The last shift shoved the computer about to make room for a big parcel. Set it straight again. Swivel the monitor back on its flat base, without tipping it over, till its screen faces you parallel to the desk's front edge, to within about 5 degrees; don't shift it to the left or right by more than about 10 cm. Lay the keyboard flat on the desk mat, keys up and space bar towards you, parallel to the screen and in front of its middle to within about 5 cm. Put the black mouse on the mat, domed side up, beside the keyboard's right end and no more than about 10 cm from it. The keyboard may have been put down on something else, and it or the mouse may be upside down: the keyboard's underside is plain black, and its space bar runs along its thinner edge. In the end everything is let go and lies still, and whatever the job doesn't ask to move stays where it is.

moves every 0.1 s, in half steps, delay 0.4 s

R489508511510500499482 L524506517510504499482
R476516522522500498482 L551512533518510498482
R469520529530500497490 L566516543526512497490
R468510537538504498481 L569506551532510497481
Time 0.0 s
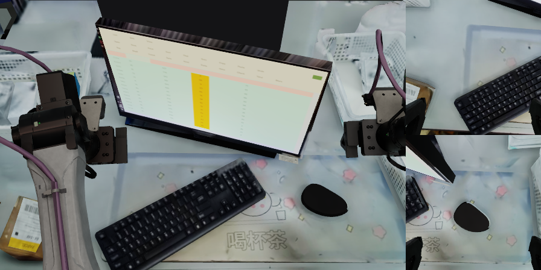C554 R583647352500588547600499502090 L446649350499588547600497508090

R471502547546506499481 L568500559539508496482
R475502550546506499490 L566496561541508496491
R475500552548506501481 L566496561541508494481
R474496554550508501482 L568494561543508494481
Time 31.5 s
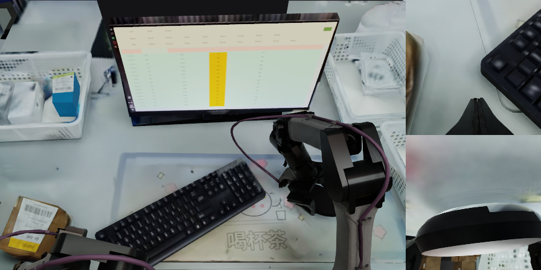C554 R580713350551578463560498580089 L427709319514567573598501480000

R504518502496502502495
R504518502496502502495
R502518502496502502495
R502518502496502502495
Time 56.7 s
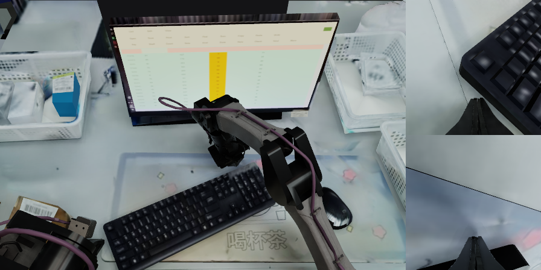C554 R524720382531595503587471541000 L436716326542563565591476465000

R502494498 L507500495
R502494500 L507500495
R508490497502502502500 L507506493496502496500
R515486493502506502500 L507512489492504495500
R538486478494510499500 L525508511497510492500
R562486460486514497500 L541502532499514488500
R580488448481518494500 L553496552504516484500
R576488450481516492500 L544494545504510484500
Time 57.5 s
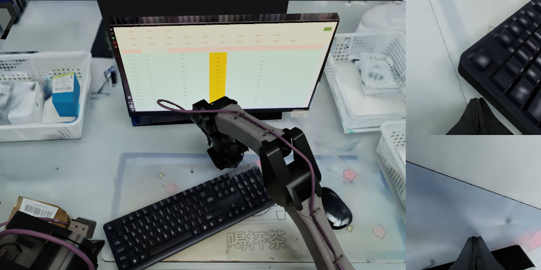C554 R524720381531595503586471541000 L436716325542563565590476465000

R574488441483520494500 L544494543502512484500
R573490431486524497500 L542492543502516484500
R578488426486526499500 L542494543501520486500
R579488422488530499500 L546496543501522488500
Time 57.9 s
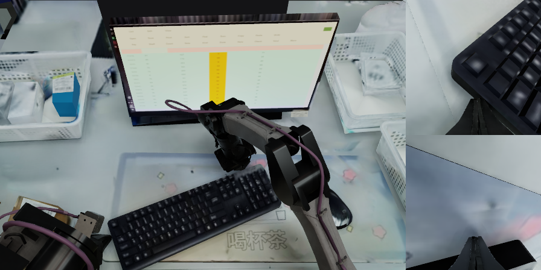C554 R531720378532595499588470537000 L441717329549563560587474457000

R574490425492530501500 L548498539499524490500
R564490430494528501500 L545498535499522490500
R562490428494528503500 L545500533499522490500
R562492426494530503500 L549500529499522490500
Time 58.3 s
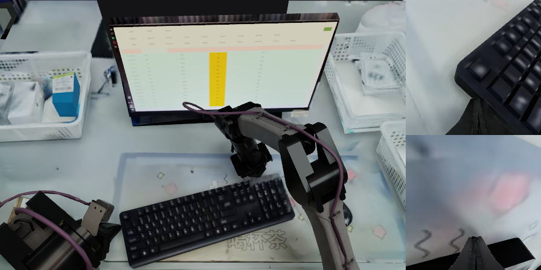C554 R543720370534594492591469527000 L447716336557561555580473447000

R553492431492524503500 L542504522497518492500
R547492436492522501500 L540504518497516494500
R536490445494518501500 L535508514494514495500
R523488468502512504500 L519512508494510501500
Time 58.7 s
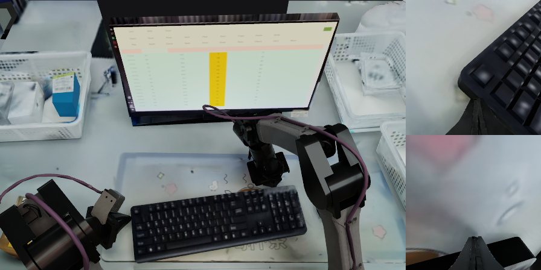C554 R551720363533594488594469516000 L452715341564560548573473437000

R513486493508508505500 L504516504493506505500
R504474519510504505500 L484504500491500507500
R500462534512504505500 L470492499491500511500
R500432540512504505500 L466462500493500509500
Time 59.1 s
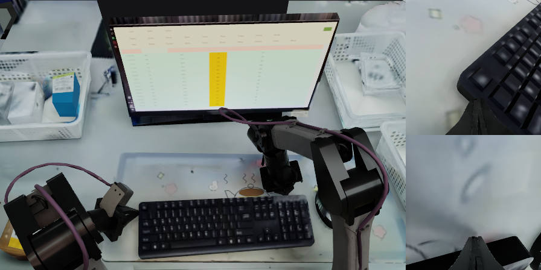C554 R558719357531594486595469505000 L458714345568559543567473431000

R502408534508502503500 L466434502497500508500
R507426513 L474442499
R511448493 L486466497
R514470483 L495492491494502501500
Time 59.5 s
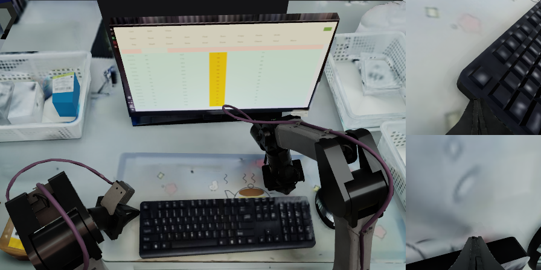C554 R558717360529595489596471503000 L457714344568561540567472431000

R513476487 L495502493
R511476493 L490502499
R511476495 L488502503
R508476497 L487502505
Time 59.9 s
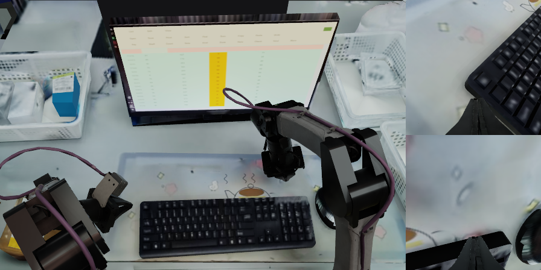C554 R557710364529595490596471502000 L454706345567563540567473431000

R508478497 L487502505
R508478499 L487502505
R508478499 L487502505
R508478499 L487502507
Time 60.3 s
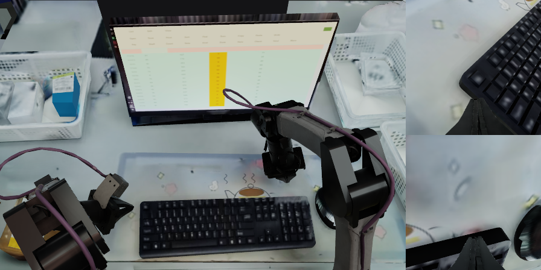C554 R557710363529595489596471502000 L454706344567563539566472431000

R508478499 L487502507
R508478499 L487502505
R508478499 L489502505
R508478499 L489502505
R506484499 L489502505
R502492498 L489502505
L489502505
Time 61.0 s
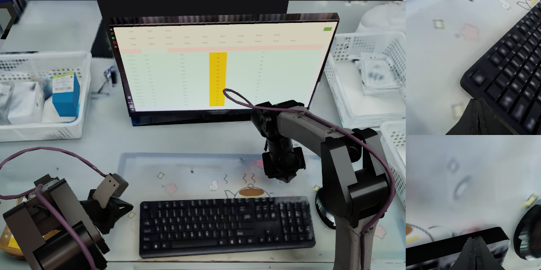C554 R557709363529595489596471502000 L454706344567563539567472431000

L489502505
L492502503
L496502502
hold
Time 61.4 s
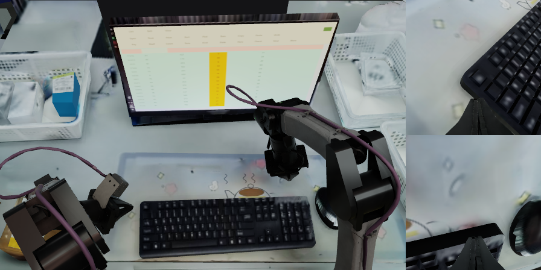C554 R558707363528595490596472501000 L454706344567563539567472431000

hold
R500464500 L498466500
R502428500 L498430500
R523398496514502505518 L489402505497488510518
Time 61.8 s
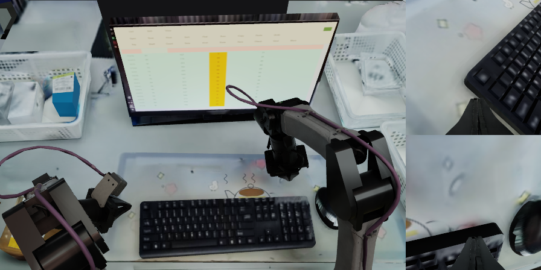C554 R558707363529595490596471501000 L453706345566564539567473431000

R546384487525506511518 L487392507494478517518
R567384471531508513531 L487396505488468523531
R572394467531506513519 L487406505484462522519
R566410467531504513527 L490414503482458522528
R559418470533502513518 L488418503482456522518
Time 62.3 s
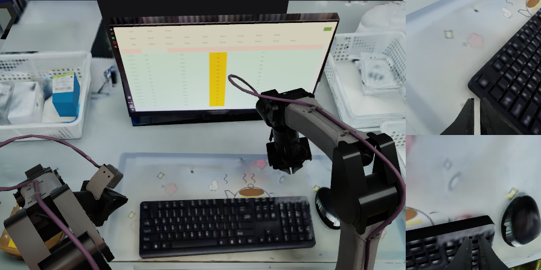C554 R560694364526597497597474498017 L450694347561567543571479433018

R555422470535502514528 L486418501483454524527
R553418473539500514519 L486418501487452527519
R549420475541500514528 L484420498491452527528
R544420478543498514519 L482420498493450527519
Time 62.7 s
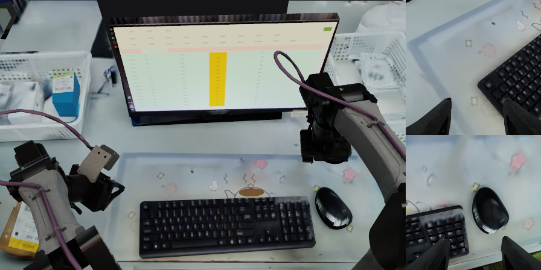C554 R572676359521597514597480489048 L448680348545575548582486445049

R529440489535496512510 L482446498496460520509
R514460503527494509500 L484472498497472512500
R502478516519492508500 L486494499497482506500
R502484522517494508500 L490494503502490504500
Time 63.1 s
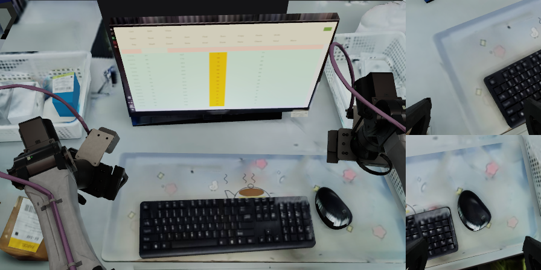C554 R584661351518593533597489480084 L448666348525582551592495462085

R504484521517496506500 L493492507506494505500
R502482520517496506500 L495490510508496505500
R502482520517496506500 L497490512508496503500
R504484523516496506500 L497490512508498503500
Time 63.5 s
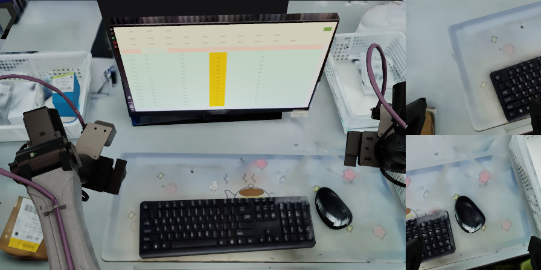C554 R588654347515589543597494478088 L446662347514586550596499474089

R504482523516496504500 L497488512508498503500
R500484524516496504500 L497488512508498505500
R497486526514496503500 L497490512508498505500
R497490528512496503500 L497488512508498505500
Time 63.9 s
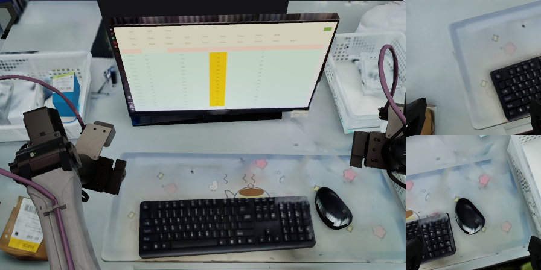C554 R589651346514587547597496478088 L446662346514586549597499475089

R499492530512496503500 L497488512508498503500
R499492530512498501500 L497488512508498503500
R499492530512498501500 L499488512508498503500
R499492530510498501500 L499488512508498503500
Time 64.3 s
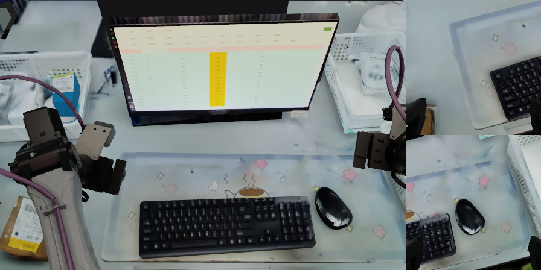C554 R590650345513586548597497478088 L446662346514586549597499475089

R499494528510498501500 L497488512508498503500
R499494528510498501500 L497488512508498503500
R499494528510498501500 L497488512508498503500
R501494528510498501500 L499488514508498503500
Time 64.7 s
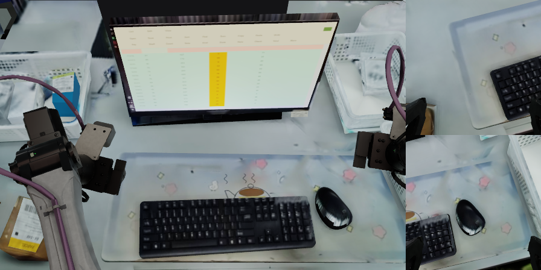C554 R590650345513586549598498478088 L446663346514586549597499475089

R501494528510498501500 L499488514508498503500
R500494524508498503500 L497488514508498505500
R498496522508498503500 L497488514510500505500
R498496522508498503500 L497488514510500505500
R498498522506498503500 L497488514510500505500
R498496522506498503500 L497488514510500505500
R498498522506498503500 L497488514510500505500
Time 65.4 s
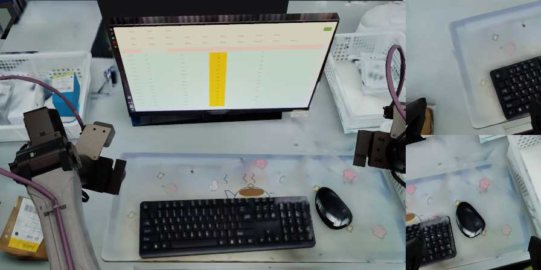C554 R590650346513586550598498478088 L446663346514586549597499476089

R498498522506498503500 L497488514510500505500
R498498522506498503500 L497488514510500505500
R498498522506498503500 L497488510508500503500
R498498522506498503500 L499492506
R498498518506498503500 L500496504
R499500514 L500496502
R499500508
R500502504
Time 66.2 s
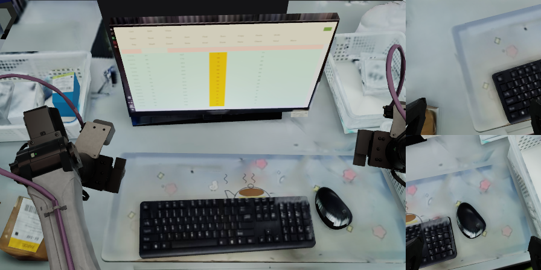C554 R590649347513585551598498478088 L445662347512585551597501475089

hold
hold
hold
hold
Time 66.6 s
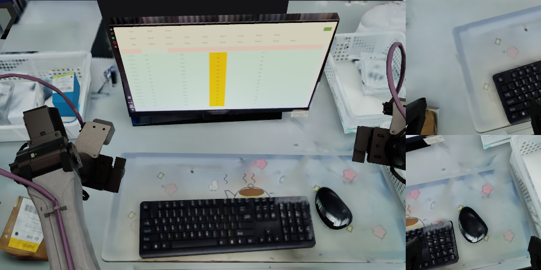C554 R589649349512584553598499479088 L445661348512585552597501475089

hold
hold
hold
hold
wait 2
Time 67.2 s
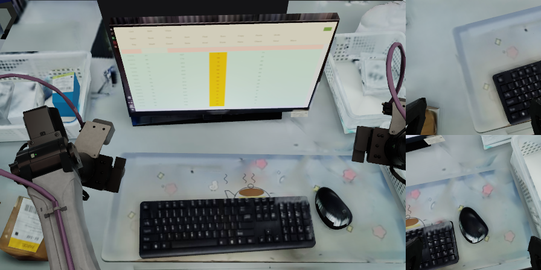C554 R589649349512584553598500479088 L445661348512585552597501476089

hold
hold
hold
hold
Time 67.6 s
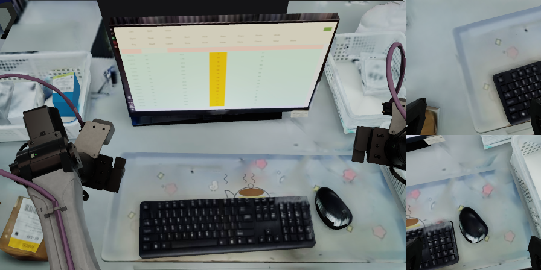C554 R589649349512584553598500479089 L445661348512585552597501476089

hold
hold
hold
hold
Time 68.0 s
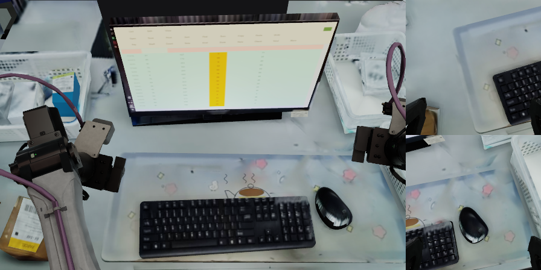C554 R589649349512584553598500479089 L445661348512585552597501476089

done
